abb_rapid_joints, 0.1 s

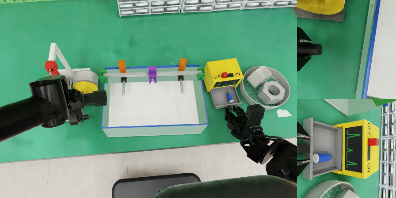R joints -13 -59 69 -90 -64 -19 -29, 450 -320 23, 86 5 -50, 5 -100 0, 34. L joints -83 45 -123 -87 31 38 -38, 470 302 47, 5 2 -100, -100 -9 -5, 20. Camera 151 58 862, 41 -4 -91, -10 -99 0
T_ROB_R: MoveAbsJ [-12.6,-58.6,69.0,-90.4,-64.3,-19.2,-29.3], vmax, fine, tool0;
T_ROB_R: g_MoveTo 33.6;
T_ROB_L: MoveAbsJ [-82.8,44.6,-122.7,-87.3,31.4,38.4,-37.7], vmax, fine, tool0;
T_ROB_L: g_MoveTo 20.0;

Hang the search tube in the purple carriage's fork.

T_ROB_R: g_MoveTo 33.8;
T_ROB_L: MoveAbsJ [-84.1,45.6,-123.0,-89.0,31.3,39.3,-38.3], vmax, fine, tool0;
T_ROB_L: g_MoveTo 0.0;
